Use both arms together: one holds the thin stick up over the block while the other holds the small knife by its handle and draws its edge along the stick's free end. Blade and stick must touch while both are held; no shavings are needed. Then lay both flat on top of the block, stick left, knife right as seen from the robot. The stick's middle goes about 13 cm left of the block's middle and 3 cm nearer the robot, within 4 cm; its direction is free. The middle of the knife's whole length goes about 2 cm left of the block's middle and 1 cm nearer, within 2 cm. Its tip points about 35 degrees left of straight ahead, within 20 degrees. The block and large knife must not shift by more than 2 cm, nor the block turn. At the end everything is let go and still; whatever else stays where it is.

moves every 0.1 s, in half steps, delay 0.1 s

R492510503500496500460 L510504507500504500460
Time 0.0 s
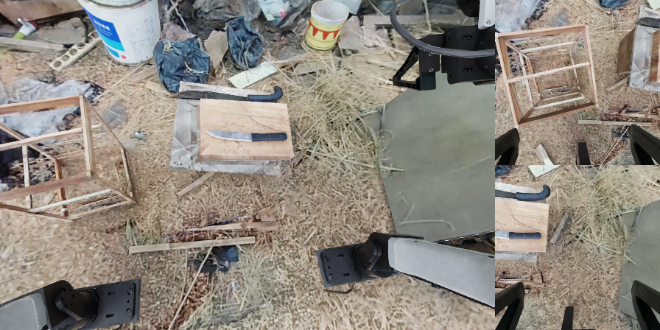C566 R574565320494588546599499515098 L399568294495590544598497517098

R484520506500492500460 L520510513500506500460
R469540510499478497472 L545522531503518499460
R454552514502466496493 L563532546503528499471
R438564521503448493500 L585542564507542499480
R427572526505436494500 L600546580512554499494
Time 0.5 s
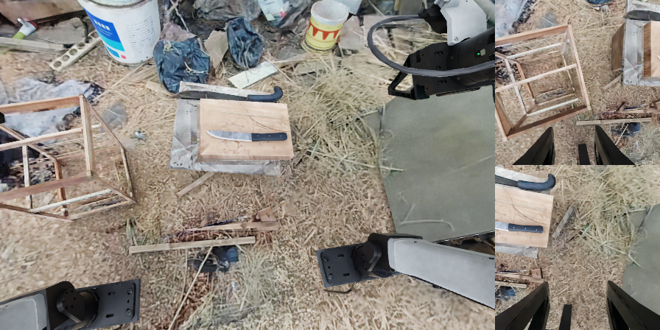C566 R569576321491591541596498527053 L408573300501590544600497503031

R417580533507428494500 L612556592512564497500
R413584538509422495500 L621556598515570496500
R410590541507420494500 L623556601516574494500
R407592542507418494500 L628554601519576493500
R406592539506416496500 L628556601519578493500
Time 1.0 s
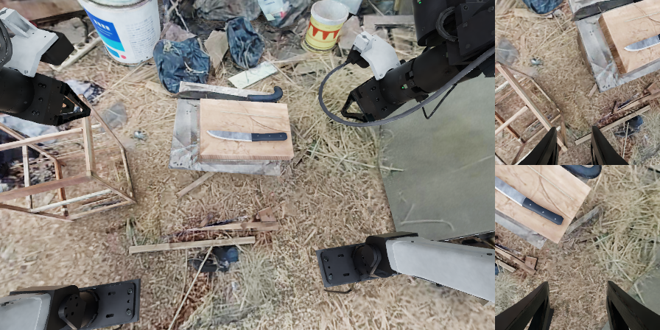C566 R556593324480592532577495563053 L429586314519589542594496466031

R407592537506416496500 L629558597519580493500
R406594534506416496500 L630558596519580491500
R405594532505416498500 L631548598522580490500
R406594528503418497500 L631544598525582489500
R410594525503418499500 L631546594523582488500
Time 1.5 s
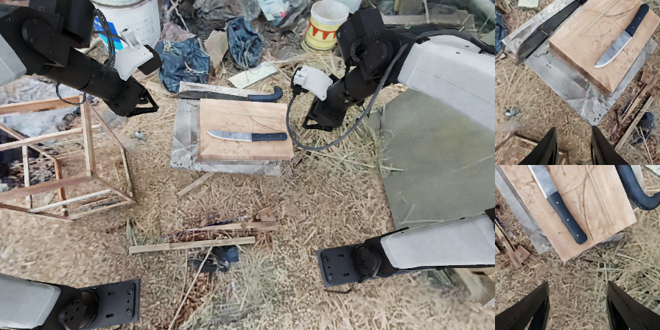C566 R540613331472594518538493592053 L452603332539587530568495426031

R417580524503424499500 L626556585520582489500
R421564526504430502500 L621564576518582488500
R430546524505442502500 L605566558513576490500
R438540516503452503500 L590566543509570491500
R454530506501466503500 L569558522503558493500
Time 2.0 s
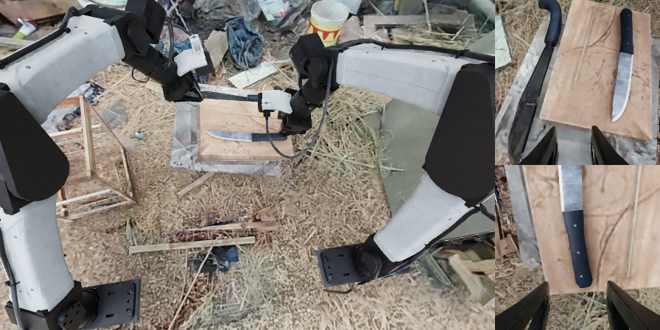C566 R526632336471596505494493600053 L476619354554582517523505403031

R464524502498478504500 L554552507499546493500
R475512497498486505500 L536540488494532495500
R482504496496490505500 L528530482492522494500
R485500493496492505500 L519516478490514493500
R486500492496494505500 L516508479492510494500
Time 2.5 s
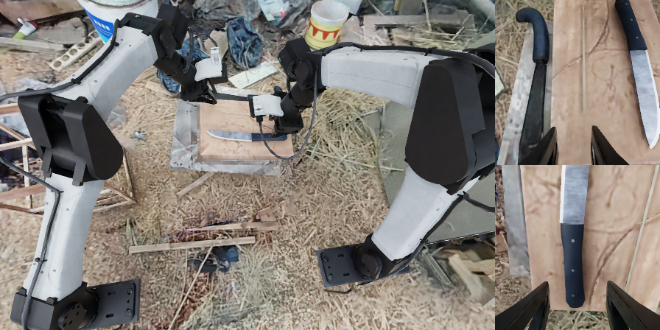C566 R523634338471596504487492599053 L481627358557582510506508400031

R487500490494494504500 L513504480492508494500
R487502490494496504500 L513504482492506494500
R489502491494496504500 L513504482492506494500
R493502490495498502500 L514502484493506492500
R497500492 L513504486494504495500
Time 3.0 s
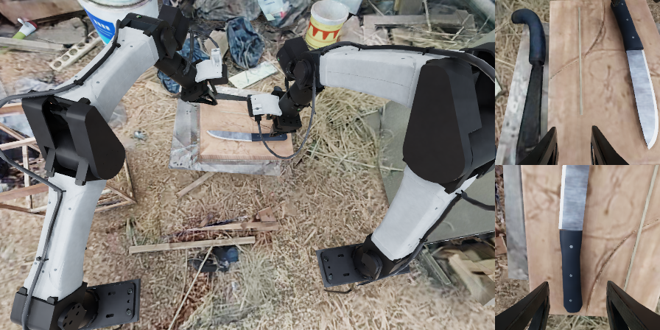C566 R521635338469595503485492599053 L482627357558581507504506400031

R500500496 L509504489495504496500
L505502494
L502502496
hold
hold
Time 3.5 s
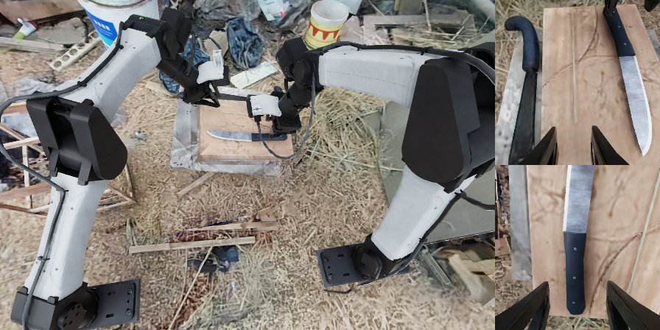C566 R521634337469595502485493599053 L484628356560580505502504400031

hold
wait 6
R503512499500500500487 L504508500500498500485
R505526498500500500487 L513516501500498500485
R503544497502500501493 L524530504500498500492
R504562495 L538532513
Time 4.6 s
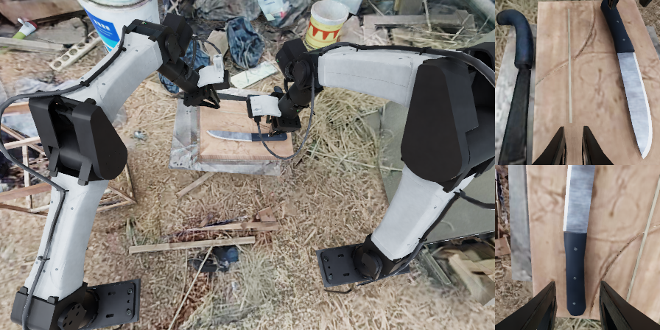C566 R521636337469595502485493599040 L484630355559580503502502400017

R502562496 L538546513
R499554502 L533556510504498500500
R496536505 L521552512
R497526503 L513542515
R498518499 L511522520506496501500
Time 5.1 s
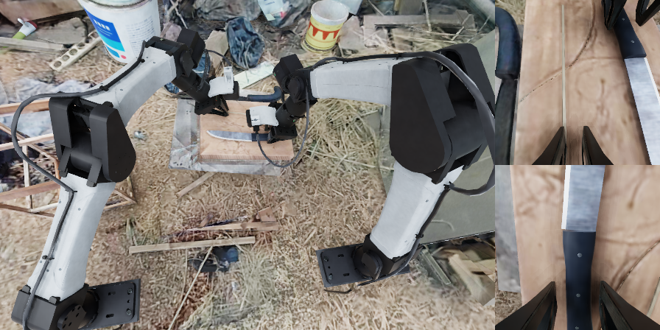C566 R521645337469595502485493599040 L490639355560580503501503400017

R500514496 L508518517504496500500
R501512494 L506516511
R502512490 L506508511
R502512490 L504508511
R502512490 L505508509
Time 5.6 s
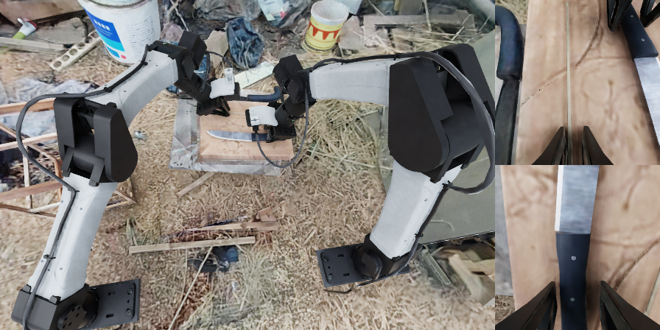C566 R520646338468595503485492599040 L490640355560580504501504400017

R503508493 L505508509
R502504496 L503508508
L502506505
L498506504
L496506500
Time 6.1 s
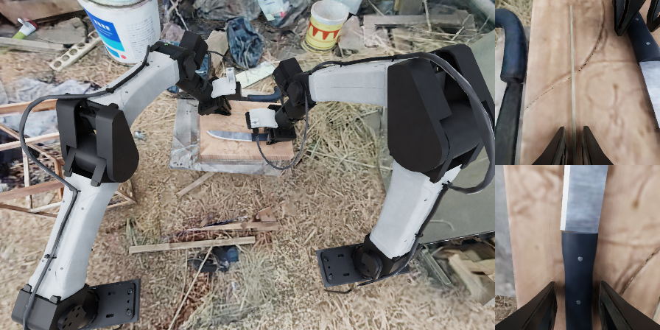C566 R521647337468595502485493599040 L491641357561579505502505400017

L496506500
L496506500
L496506500
L496506500
L496506500
L496506500
L496506500
L496506498
L496506498
L496508498
L496508498
L496508498
L496506498
L496506498
L496508498
L498508499
L499506497
L497506497
L497506497
L497506497
L497508497
L497506497
L497506497
L497508497
L497510497
L497510497
L497510497
L497510497
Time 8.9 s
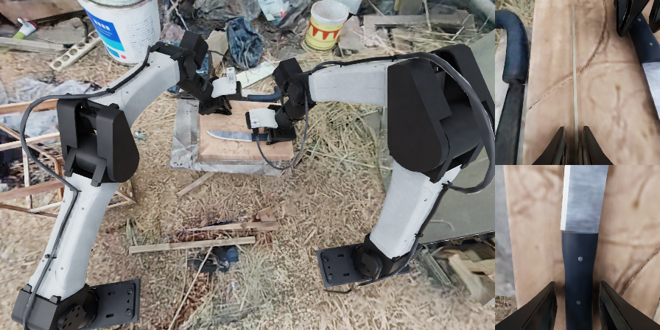C566 R521647337468595502485493599040 L492641357561579506502506400017

L497510497
L497510497
L498510495
L498510495
L497508497
L495510496
L496510494
L496508494
L496510494
L495510496
L496508494
L496506494
R500500500499500502460 L496506494498500504484
R500500500499500502460 L496506494498500504484
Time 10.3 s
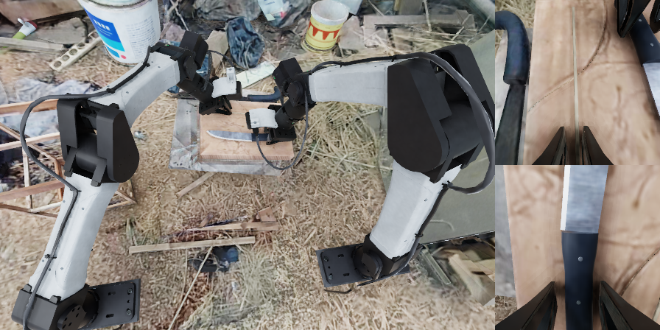C566 R521647337468595502485493599032 L492641357562578506502507400011

R500500500499500502476 L494504493497500503495
R498500499499500502476 L493504490496500505500
R499500497500500500476 L493504490496500505500
L493504490496500505500
L493504490496500505499
L493504490496500505499
L493504490496500505499
L493504490496500505499
L493504490496500505499
L493504490496500505499
L493504490496500505499
L493504490496500505499
L493504490496500505499
L493504490496500505499
L493504490496498505499
L493504490496500505499
L493504490496500505499
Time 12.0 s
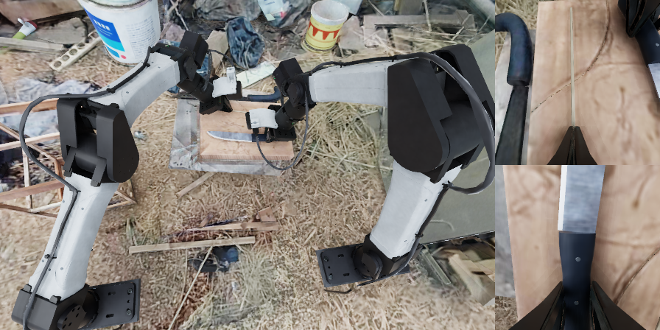C566 R521647337468595502485492599024 L492641358562578507502508400002

L493504490496500505499
L493504490496500505499
R502488501 L492494490496500505499
R502474501 L490484487496500505499
R502444505509492500490 L475468478500510500499
R500414509518486499490 L460452467503520497499
R490376528539472500490 L441434450509536489499
R477352547556462501490 L422416443514546482499
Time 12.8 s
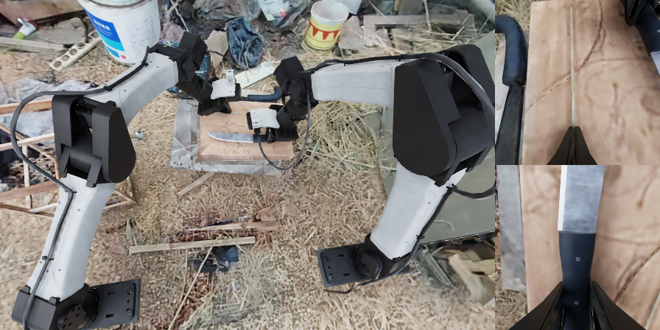C566 R522641335469595504481490598024 L490640355562578504494510401002

R463358558562458499490 L419402442517550477499
R454370563560456498490 L426390445520550474499
R454396563554462498490 L453384448522546470499
R457412557547468497490 L478378451522544470499
R464432547540476498490 L498376460520536470499
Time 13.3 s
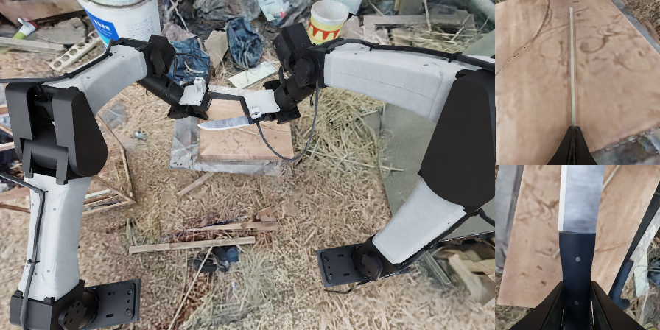C566 R515624342466592521460466585024 L473637346565576491471514405002

R465440544537482501490 L509376471519526471499
R474448539530488502490 L513380486519516473499
R480450535525494503490 L514382498518508475499
R484452535523496504490 L514390502515504476499
R485452533523496504490 L514398502512502477499
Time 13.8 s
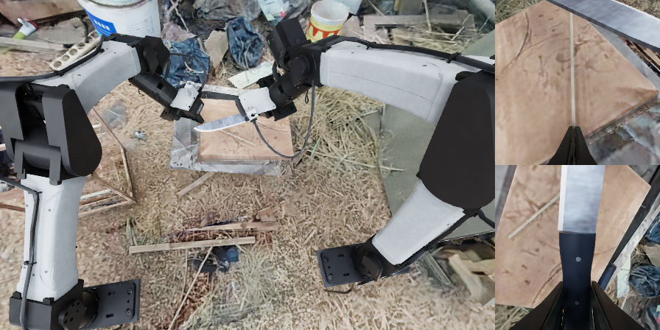C566 R513622343466591524454461580024 L472634342566574486461518410002

R483452532520496505490 L513402501510502478499
R484452530520498505490 L513402501510502478499
R485456528518498504490 L513408506511500481499
R489466519514498504490 L513422506512500483499
R495480511508500501490 L512450503508500488499
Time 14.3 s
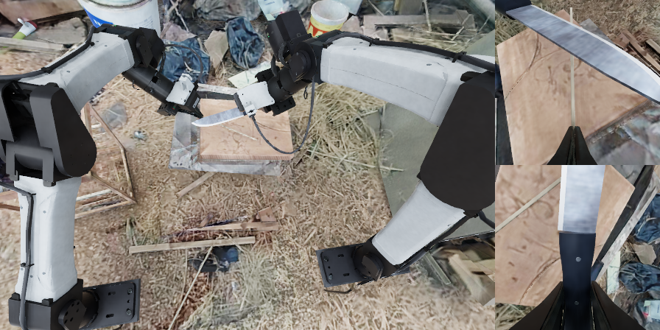C566 R511618347464588531453455576024 L473624342571570489462525411002

R498492504 L508482501501500492499
L504508500
L500518500
L500520500
L500520500
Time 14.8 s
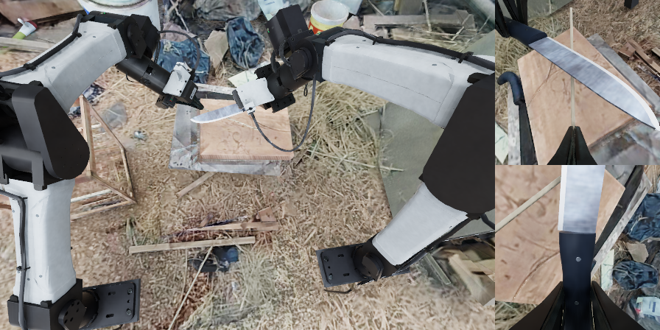C566 R511617348464588532453453575024 L474619343574567490463528411002

L499520502
L497520501
L499518502
L499516502
L499510502
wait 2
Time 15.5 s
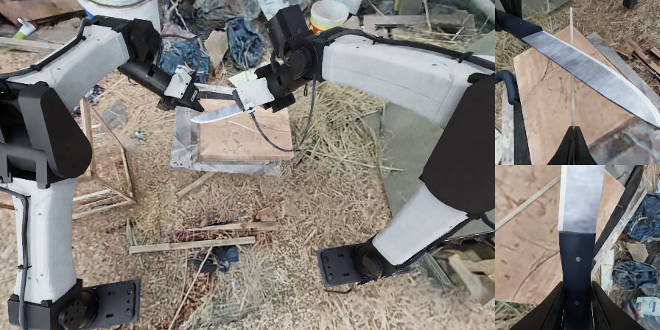C566 R511616348464588532453453575024 L474621343574567489463527411002

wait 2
R503512497
R504522495
R507536494
R510550492
R520550489
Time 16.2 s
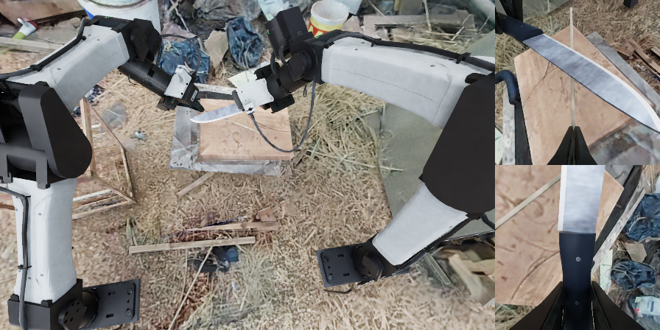C566 R511619348464587533453452574024 L474621343574567489463527411002

R525544494
R536534494
R543528491
R560524488
R571524484
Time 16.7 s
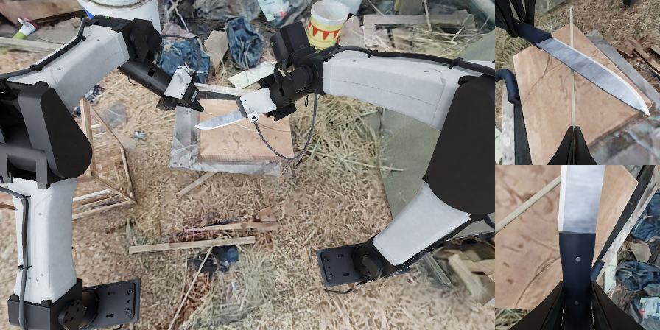C566 R515623347464587534454452575024 L474622343573568490463527411002

R572522482 L503496499
R571522479496494498490 L503496499
R572522477496494500490 L503496499
R572522475496494500490 L503496499
R573518474496494500490 L503496499
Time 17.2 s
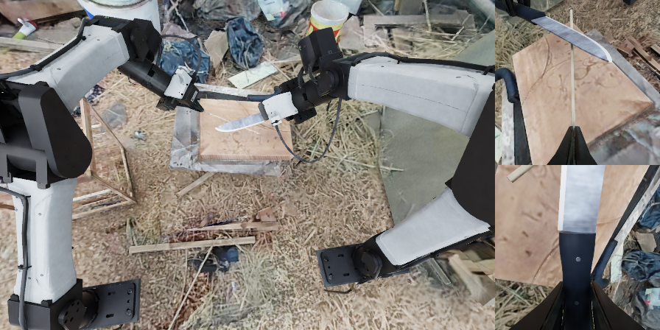C566 R527624345465587534455452575024 L474622343573568490463527411002

R570516472496492500490 L503496499
R568508471496492500490 L501496498
R565500468496492500490
R552496466493492501490
R540496465491492500490
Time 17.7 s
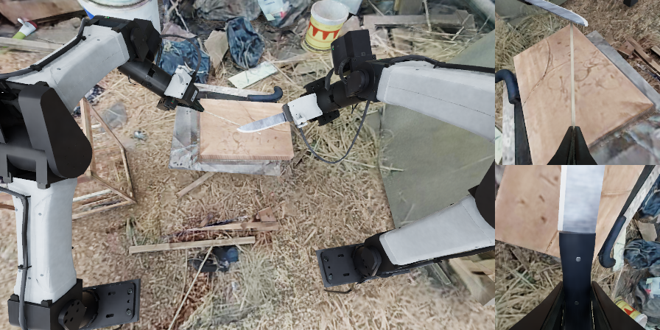C566 R542621345465586537455450574024 L474622343573567490463527411002

R519508467488492501490
R509514469488492501490
R504516476490494502490
R505514480490496502490
R506514481492496503490
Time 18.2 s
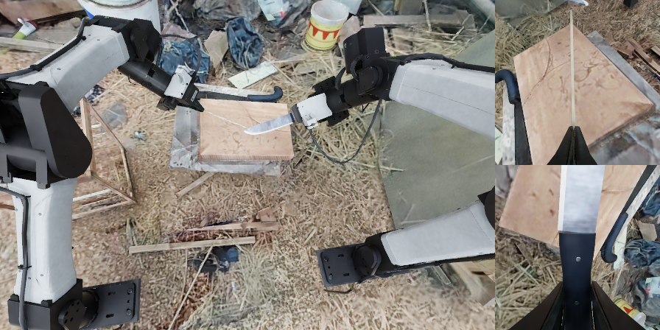C566 R544620343465587535453451574024 L474622343573567490463527411002

R506514481492498503490
R505514485493498501490
R502514486493498501490
R500510489
R501508492
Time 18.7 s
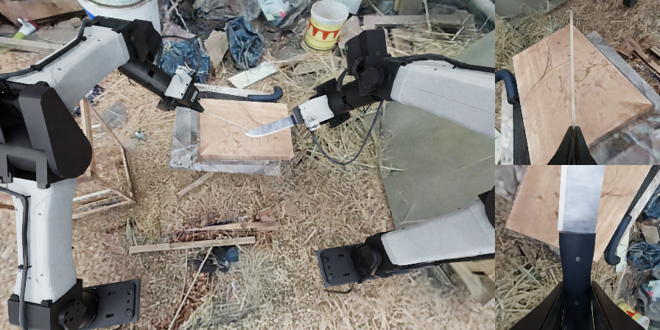C566 R544621341463587533453452574024 L474622343573567489463526411002

R502506496
R501504498
hold
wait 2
R497496497498504499490 L495502498501500503499
R495492491497508501490 L489506495
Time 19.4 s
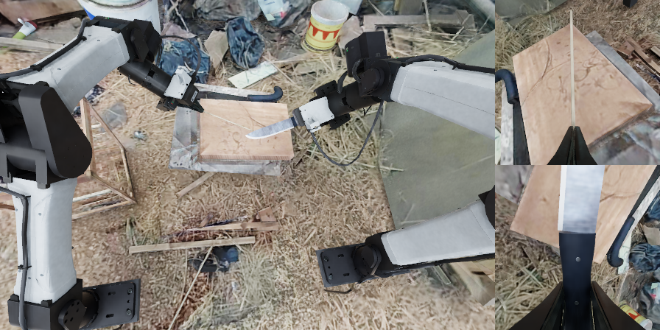C566 R544621340463587532453453575024 L474622342573567489463526411002

R480490487491520505490 L475516491499498506499
R468488483486534507490 L464522493501498512499
R445492480478550510490 L457526494502496514499
R432496481471564511490 L454532495505498518499
R427504483466578511490 L460534495505498518499
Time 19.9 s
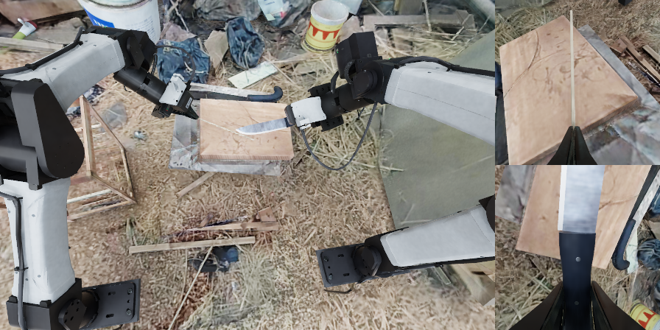C566 R539621337463588529466458584024 L469627339572569488464521409002

R425508491464588512490 L465536500505500518499
R426516498464592512490 L472534503506500516499
R429528501462596511490 L476532505506500516499
R436536502464592512490 L480530504505500513499
R439538503466590511490 L484524506506500511499
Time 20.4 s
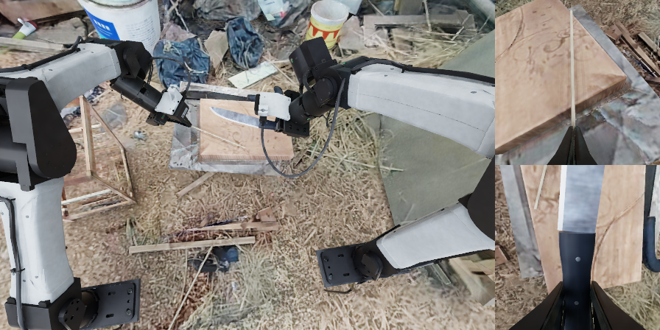C566 R523625332469592522510480597024 L464634338567573488465518408002

R447538507471582511490 L488516508506500507499
R451538511475576511490 L489514506506500507499
R458536516480568511490 L490510507504500506499
R462536520483562510490 L491506505504502506499
R466540522490550508490 L493504506504502506499
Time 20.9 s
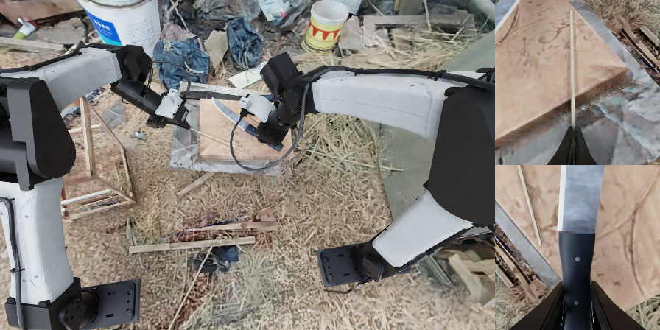C566 R514635329473595514555503584024 L463636338566574489465518408002

R466544522495540506490 L493504506504502506499
R469544519500526504490 L493504506504502506499
R475544517503516503490 L496502505502502505499
R483536514505508502490 L498500505
R488530512506506501490 L498498504
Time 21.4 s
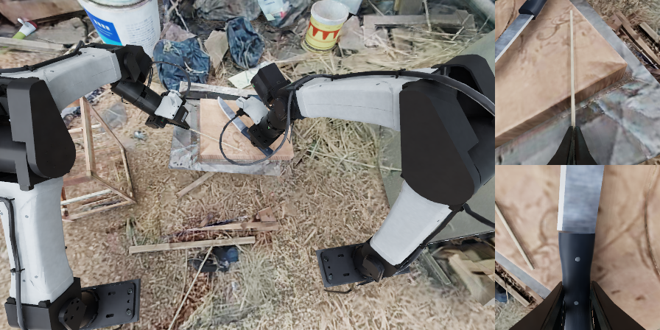C566 R511642330473595514567508574024 L462636339565576490464519409002

R490520508504502500490
R491514511 L500504496
R491512509 L500504496
R492512507 L502504496
R492510507 L502506496
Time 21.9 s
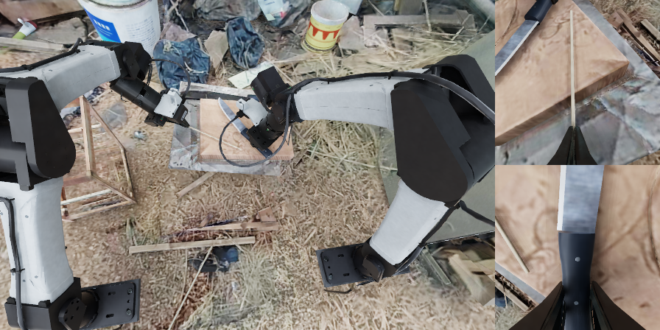C566 R511644331472595514568509573024 L462636339564576490463519409002

R492510507 L501506498
R493510506 L501506498
R493504506 L501506498
R496500505 L501506498
R498498505 L501506498
